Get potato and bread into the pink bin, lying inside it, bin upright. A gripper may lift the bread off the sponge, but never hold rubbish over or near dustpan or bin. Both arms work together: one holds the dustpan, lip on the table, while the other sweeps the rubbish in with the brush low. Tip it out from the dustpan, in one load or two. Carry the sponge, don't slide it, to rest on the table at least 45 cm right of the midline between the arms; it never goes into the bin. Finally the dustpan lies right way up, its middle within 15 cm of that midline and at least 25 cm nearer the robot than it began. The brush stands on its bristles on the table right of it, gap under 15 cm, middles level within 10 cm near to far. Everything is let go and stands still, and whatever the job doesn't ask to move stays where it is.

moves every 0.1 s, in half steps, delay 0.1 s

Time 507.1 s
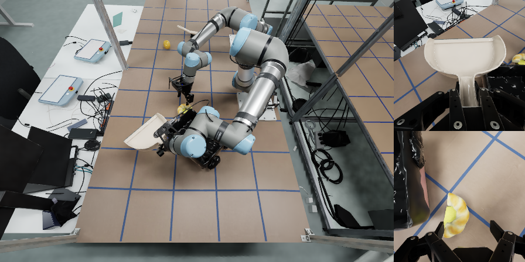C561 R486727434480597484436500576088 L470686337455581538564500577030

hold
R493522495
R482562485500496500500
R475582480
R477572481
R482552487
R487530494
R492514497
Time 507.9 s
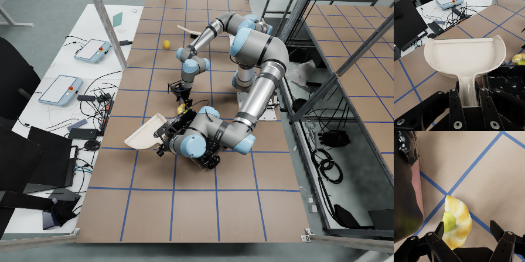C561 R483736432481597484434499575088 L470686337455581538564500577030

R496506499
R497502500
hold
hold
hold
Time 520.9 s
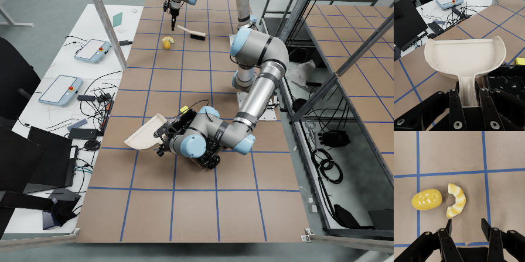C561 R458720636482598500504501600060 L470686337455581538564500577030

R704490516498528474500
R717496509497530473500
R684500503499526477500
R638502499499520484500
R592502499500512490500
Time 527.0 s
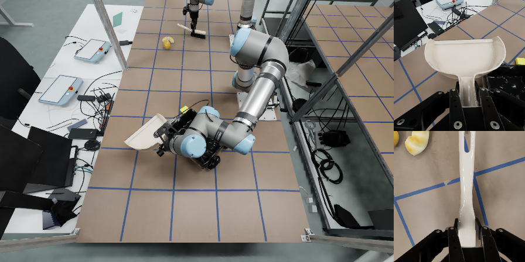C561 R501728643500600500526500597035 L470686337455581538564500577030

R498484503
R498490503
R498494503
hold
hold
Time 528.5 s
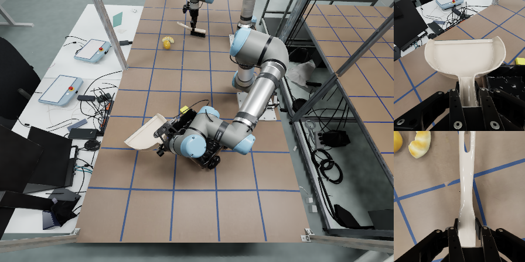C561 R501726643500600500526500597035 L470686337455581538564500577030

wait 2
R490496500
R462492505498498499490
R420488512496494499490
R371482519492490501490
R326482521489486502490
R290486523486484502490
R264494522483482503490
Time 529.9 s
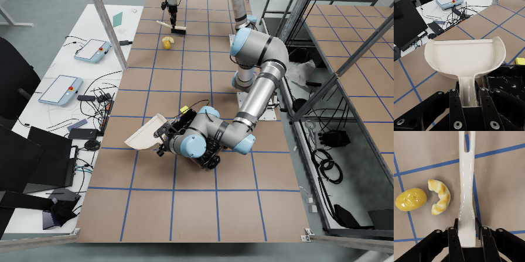C561 R452725647499599488513512598035 L470686337455581538564500577030

R376526496489490502490
R419518497494492501490
R453510497
R477506498
R488502499
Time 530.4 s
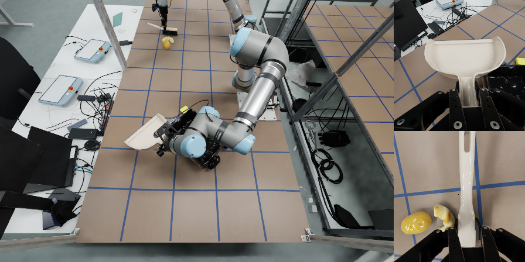C561 R435729647499599483508517598035 L470686337455581538564500577030

R494500501
hold
hold
hold
hold
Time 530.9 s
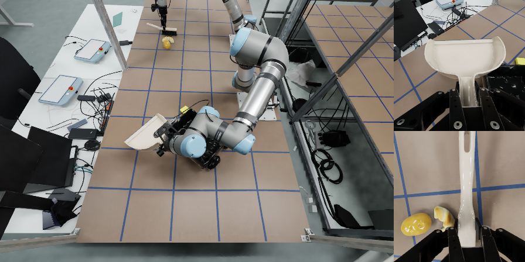C561 R433729647499599483507517598035 L470686337455581538564500577030

hold
L490504510
L462512540500508500490
L419524590500516500490
L370540653500528500490
L325558724500538500490
L351550694500532500490
L332562751500540500490
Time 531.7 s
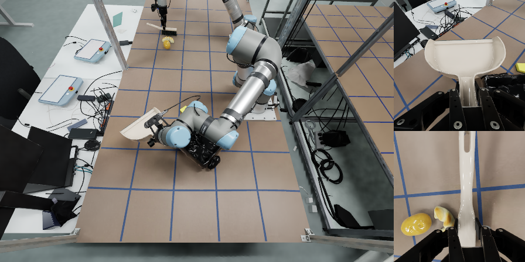C561 R433729647499599483507517598035 L456690352458581542571500571030

L378548693500530500490
L359560765502538501490
L394548709502530501490
L377562795502540501490
L408550734502532501490
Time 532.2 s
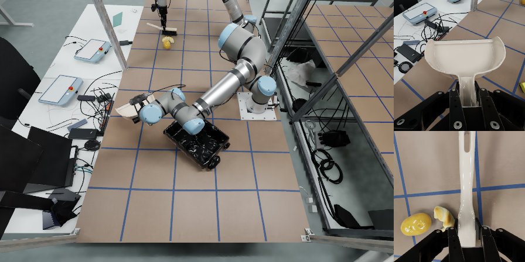C561 R433729647499599483507517598035 L436697386466581549582500557030

L399566823502542501490
L428552755500532500490
L450540692500524500490
L453552768500532500490
L467542709500526500490
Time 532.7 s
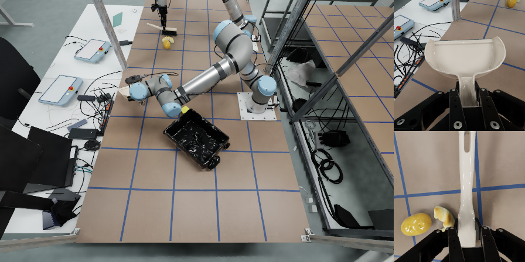C561 R433729647499599483507517598035 L423705425475580554591500541030

L472560818503538500490
L481548756503532500490
L498564839503540500490
L504550765502532501490
L508538697502524501490
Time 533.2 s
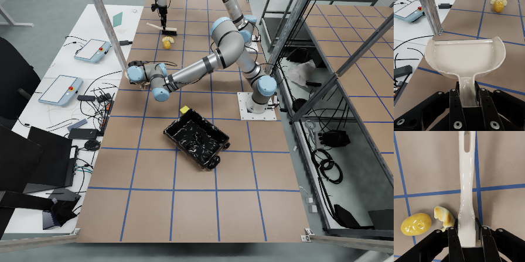C561 R433729647499599483507517598035 L419713465485580558597500525030

L528546752502530501490
L553556809502536501490
L549550770503532500490
L543538706501524498490
L559542718501526498490
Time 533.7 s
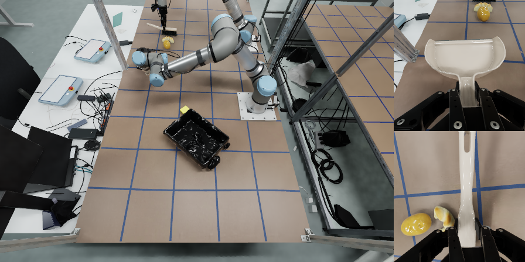C561 R433729647499599483507517598035 L423719504494579561600500509030

L573544730501528498490
L563538691500522500490
L569536686502522501490
L558528644502518501490
L542522600500512500490
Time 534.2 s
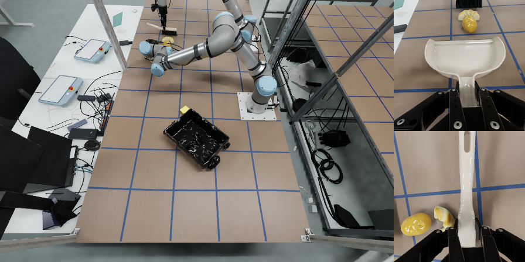C561 R433729647499599483507517598035 L432725534502579561600500497030

L528516564501508498490
L515510535
L507506517
L503504510
L502504504
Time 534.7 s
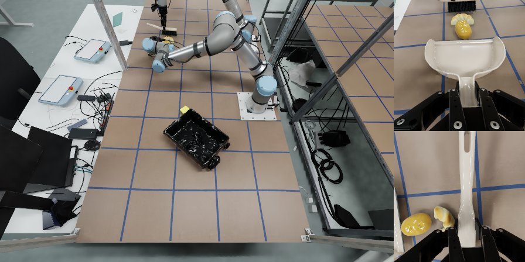C561 R433729647499599483507517598035 L436727544504579561600500493030

L502504501
hold
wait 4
R500510493 L500506503493500503490
R498520486 L501512506489500502490
R497524476 L501514506489500502490
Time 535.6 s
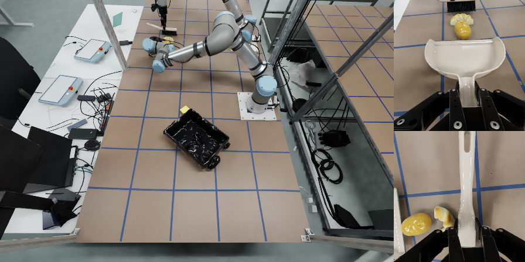C561 R433729647499599483507517598035 L436727544505579561600500492030

R499528467 L500516507490500503490
R499522460 L499514504494500501490
R498516454 L499514502
R497512452 L499510502
R497508449 L499508502
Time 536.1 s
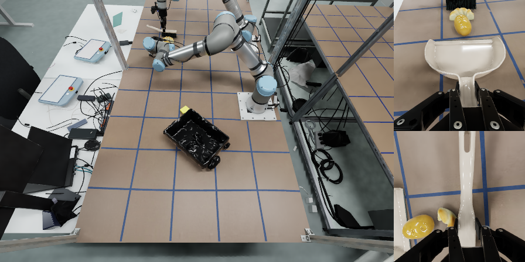C561 R433731642499599483507517598035 L436729545504581558600500492030

R497506449 L499506502
R497506449
R497504449
R497504449
R498504447
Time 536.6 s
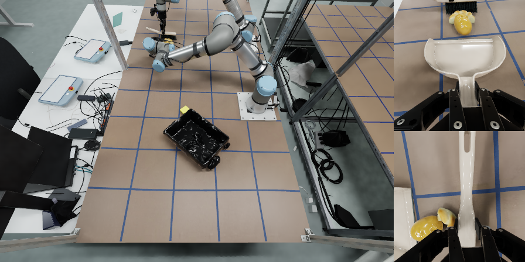C561 R432732635499599483507517598035 L436730545505582558600500492030

R498504447
R498504447
R497502449
R497502449
R497502449
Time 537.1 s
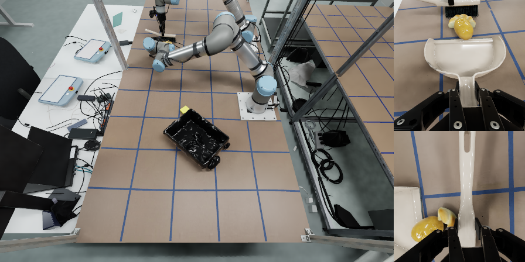C561 R432732627499599483507517598035 L436730545504582558600500492030

R497502449
R497502449
R495502448
R495502448
R495502448
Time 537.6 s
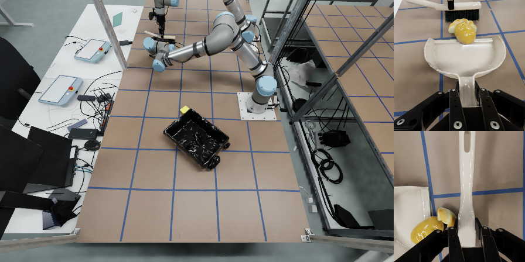C561 R431732620499599483507517598035 L436730545504582558600500492030

R495502448
R495502448
R495502448
R495502448
R496502451
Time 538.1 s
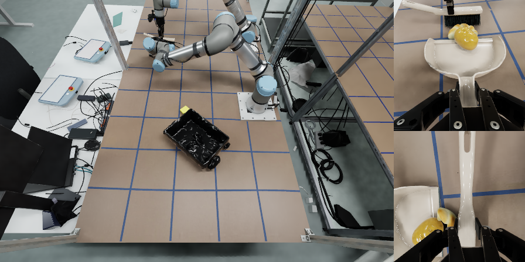C561 R431732613499599483507517598035 L436730545504582558600500492030

R496502460
R497502463
R495504465
R497504466
R497502466
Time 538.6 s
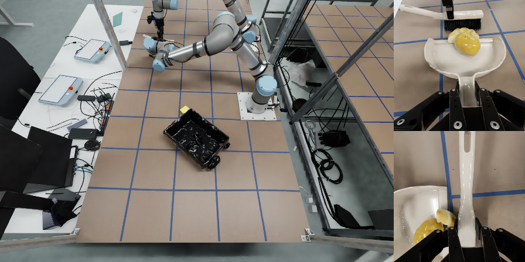C561 R430732607499599483507517598035 L436730545504582558600500492030

R497502469
R498502472
R497502473
R497502476
R497502476
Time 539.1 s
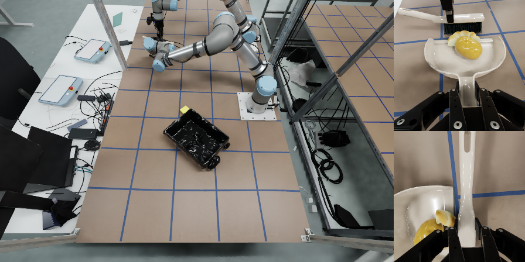C561 R430732603499599483507517598035 L436730545504582558600500492030

R498502479
R499500480
R498500482
R499500484
R498502486
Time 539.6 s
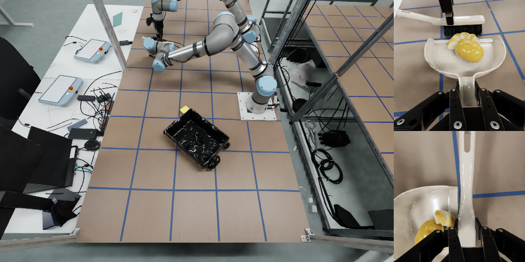C561 R430732600499599483507517598035 L436730545504582558600500492030

R499502487
R499502487
R501502488
R501502488
R500502490
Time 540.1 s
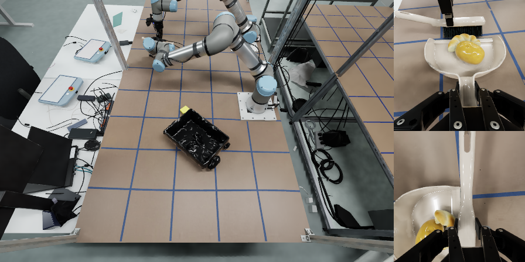C561 R429732598499599483507517598035 L436730545504582558600500492030

R500502490
R500502490
R500502490
R500502490
R500502490
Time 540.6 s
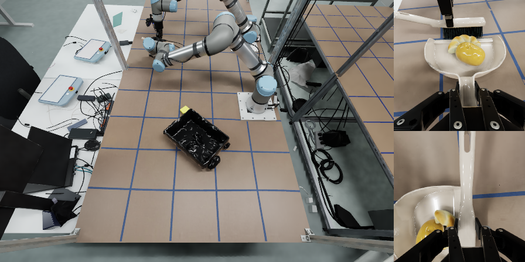C561 R429732597499599483507517598035 L436730545504582558600500492030

R500502490
R500502490
R500504493
R501504496
R501504496
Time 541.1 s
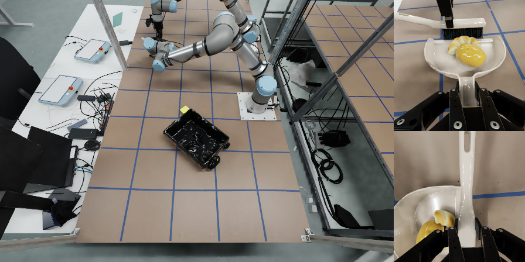C561 R429731596499599483507517598035 L436730545504582558600500492030

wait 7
R500496510
R501492520
R501488530 L500500493510500500490
R502484538 L500500486523500499490
R503480541 L498488482533500499490
R504480542 L498476479540500499490
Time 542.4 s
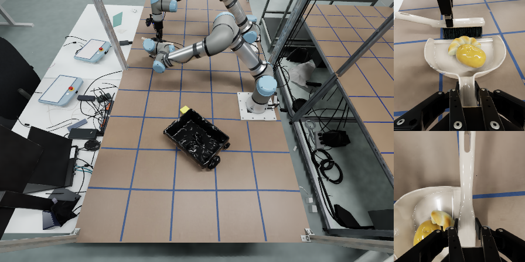C561 R429731598499599483507517598035 L436731545505580560600500492030

R503480537 L497466483533500499490
R504478532 L498458489526500498490
R503478524 L497450493517500500490
R503478517 L500448497510500500490
R501480513 L500448497
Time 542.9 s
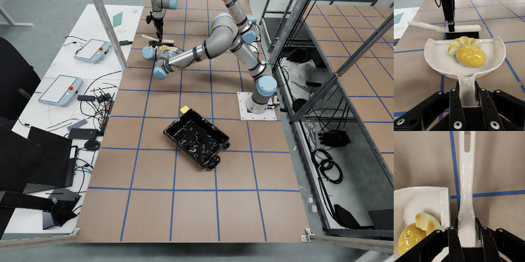C561 R430729602499599483507517598035 L436726542505570572600500492030

R500480510 L500448500
R499480509 L498446499
R500480507 L497446500
R500480507 L497446500
R500480507 L497446500
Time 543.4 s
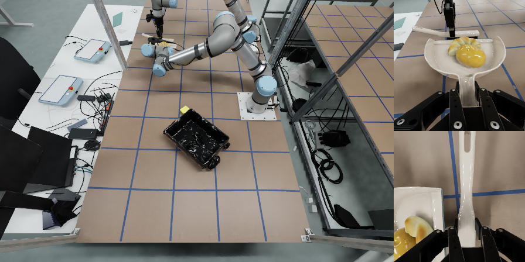C561 R430727603499599483507517598035 L436719542506568573600500492030

R500480507 L499446502
R500482507 L499446502
R499484504 L499456502
R499486504 L499458502
R499486504 L499462502
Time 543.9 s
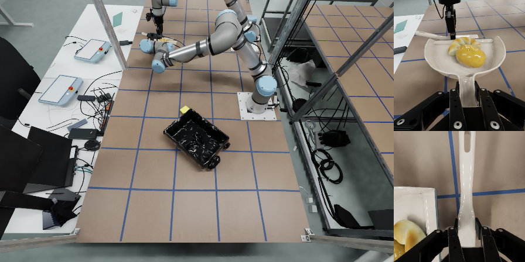C561 R430725604499599483507517598035 L436712542506568573600500492030

R499486504 L499464502
R498486506 L499466502
R498486506 L499466502
R498486506 L499468502
R499486504 L499470502
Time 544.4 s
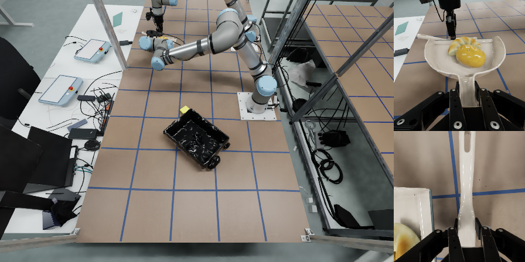C561 R430724604499599483507517598035 L436708542506568573600500492030

R499488504 L499472502
R499488504 L499474502
R499488504 L499476502
R499490504 L499476502
R499490504 L499478502
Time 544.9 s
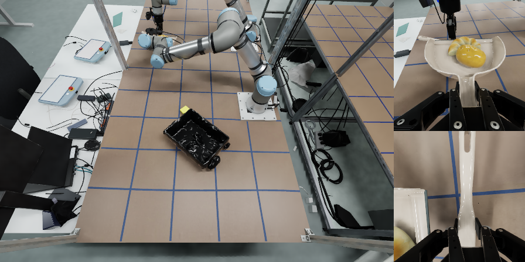C561 R430723604499599483507517598035 L436705542506568573600500492030

R499490504 L499480502
R499490504 L499482502
R499490504 L499484502
R500492503 L499484502
R500496503 L499486502
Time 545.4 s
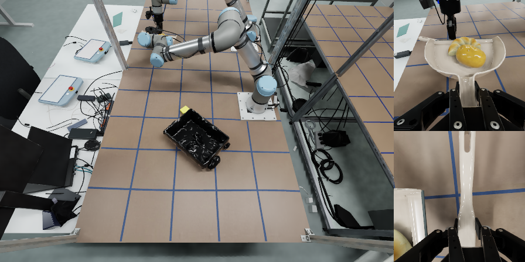C561 R430722605499599483507517598035 L436702542506568573600500492030

L499486502
R500498500 L499486502
L499486502
L499486502
R500498500 L499486502
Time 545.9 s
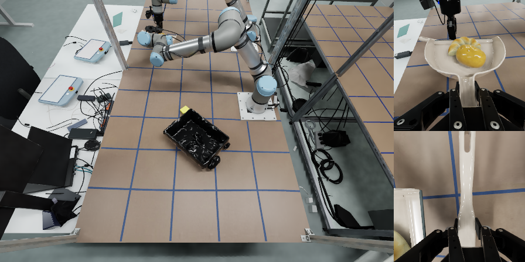C561 R430721605499599483507517598035 L436701542506568573600500492030

L499486502
L500486503
L500486503
L500488503
L499490502
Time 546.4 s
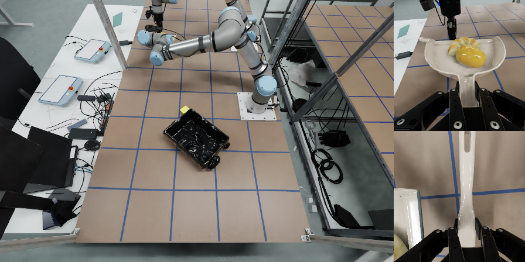C561 R430721605499599483507517598035 L436700542506568573600500492030

L499492502
L499492502
L499494502
L499496502
L502498501
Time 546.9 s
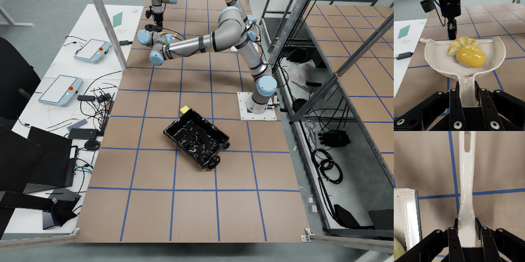C561 R430721605499599483507517598035 L436699542505568573600500492030

hold
hold
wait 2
L494504488
L478506458497500500490
L457510411493500503490
